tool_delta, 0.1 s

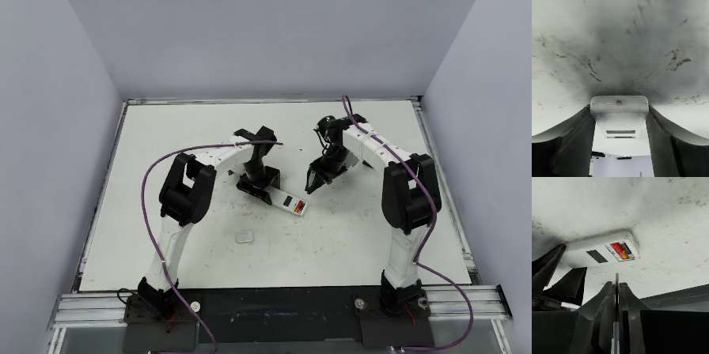R 123 863 490, -22 97 -9, 61 7 -79, 2. L 4 936 511, 15 99 -7, 47 -1 88, 54. Camera 950, -1 85 52, 100 2 0

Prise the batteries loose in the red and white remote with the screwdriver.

R474515503502480495498 L500500500500500500482
